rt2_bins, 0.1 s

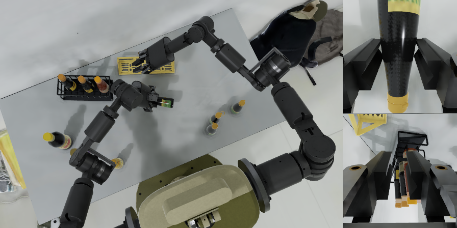R 583 -9 177, 16 66 -73, -98 22 -2, 15. L 447 -28 71, -6 -33 -94, -85 51 -13, 36. Camera 121 34 1503, 17 -7 -98, -39 -92 0

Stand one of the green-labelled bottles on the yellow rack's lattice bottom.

0 128 128 128 128 128 128 200 128 128 133 128 128 128 255
